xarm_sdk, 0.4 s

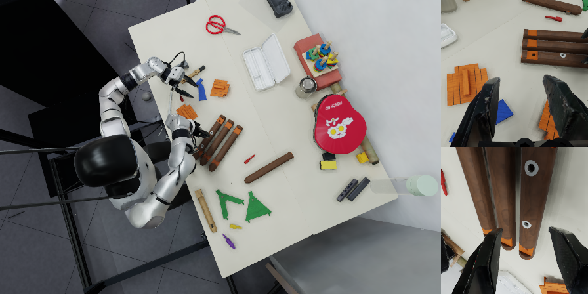R 266 86 67, 49 -25 -83, -49 71 -50, 43. L 288 252 122, 60 -71 -37, -76 -65 0, 42. Camera 240 -160 1040, 7 17 -98, 93 -37 0
right.set_servo_cartesian([266.1, 86.1, 66.6, -148.8, 13.0, -137.6])
right.set_gripper_position(446)
left.set_servo_cartesian([287.7, 252.4, 121.6, 179.3, -68.4, -48.8])
left.set_gripper_position(429)

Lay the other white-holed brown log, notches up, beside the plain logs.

right.set_servo_cartesian([287.9, 53.7, 69.3, -153.8, 17.4, -143.3])
right.set_gripper_position(552)
left.set_servo_cartesian([287.7, 252.5, 121.8, 179.1, -68.4, -48.6])
left.set_gripper_position(445)
